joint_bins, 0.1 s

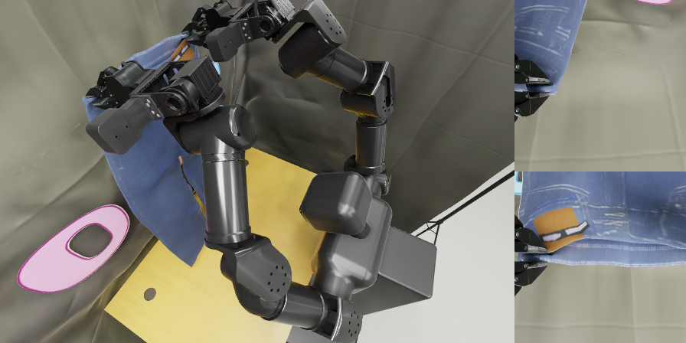R joints 22 -167 -67 -58 -38 36 57, 539 -84 1024, 94 11 -32, 32 -1 95, 9. L joints -140 15 -86 -57 161 -44 83, 550 176 1019, 93 18 -31, 31 -1 95, 9. Camera 118 365 1309, 27 -50 -82, -88 -48 0

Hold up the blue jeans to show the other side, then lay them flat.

129 124 128 137 130 123 132 0 127 124 128 137 129 133 127 0
